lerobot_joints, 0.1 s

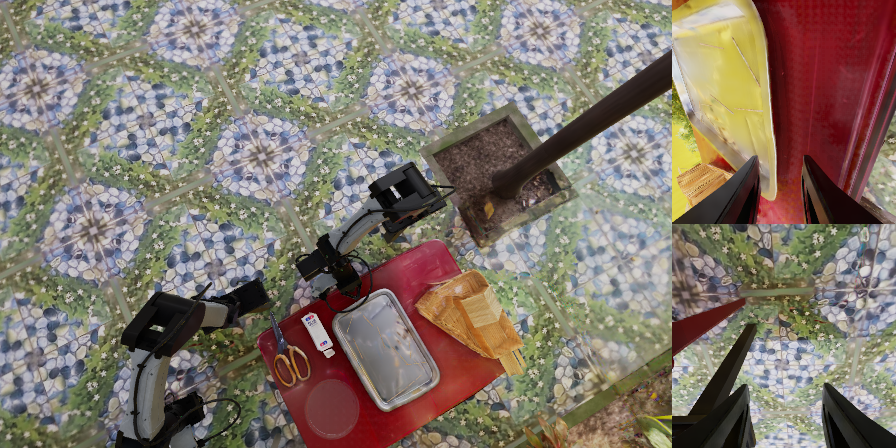R joints -42 88 65 -68 0 -40, 190 -484 116, -1 1 -100, -4 -100 -1, 49. L joints -86 105 55 -39 -43 3, 136 23 41, 68 4 -73, -73 0 -68, 30. Camera 141 -37 1116, -19 10 -98, 47 88 0
{"right_j1.pos": -42.2, "right_j2.pos": 88.2, "right_j3.pos": 65.4, "right_j4.pos": -67.9, "right_j5.pos": 0.0, "right_j6.pos": -40.1, "right_grip.pos": 50, "left_j1.pos": -85.8, "left_j2.pos": 105.3, "left_j3.pos": 55.3, "left_j4.pos": -39.3, "left_j5.pos": -43.1, "left_j6.pos": 3.2, "left_grip.pos": 31}

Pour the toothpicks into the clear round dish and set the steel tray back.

{"right_j1.pos": -42.2, "right_j2.pos": 88.2, "right_j3.pos": 65.4, "right_j4.pos": -67.9, "right_j5.pos": 0.0, "right_j6.pos": -40.1, "right_grip.pos": 50, "left_j1.pos": -83.1, "left_j2.pos": 106.4, "left_j3.pos": 53.9, "left_j4.pos": -34.1, "left_j5.pos": -44.5, "left_j6.pos": 6.4, "left_grip.pos": 30}
